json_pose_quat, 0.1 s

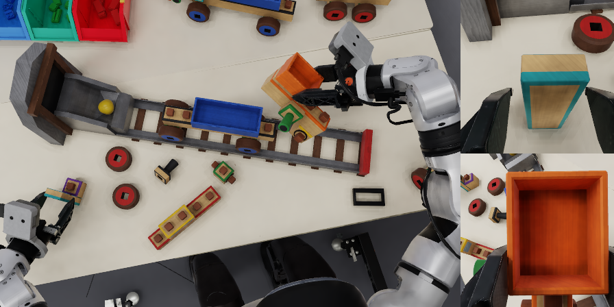R 369 -101 220, 30 78 -55, 73 -56 -40, 52. L 285 366 68, 77 -38 -51, -43 -90 1, 47. Camera 138 62 822, 23 -4 -97, -17 -98 0
{"right": {"position": [0.369, -0.101, 0.220], "rotation": [0.357, -0.825, -0.304, -0.316], "gripper": 0.052}, "left": {"position": [0.285, 0.366, 0.068], "rotation": [0.117, 0.847, -0.190, 0.483], "gripper": 0.047}}

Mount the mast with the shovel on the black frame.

{"right": {"position": [0.369, -0.101, 0.221], "gripper": 0.011}, "left": {"position": [0.285, 0.365, 0.067], "gripper": 0.044}}
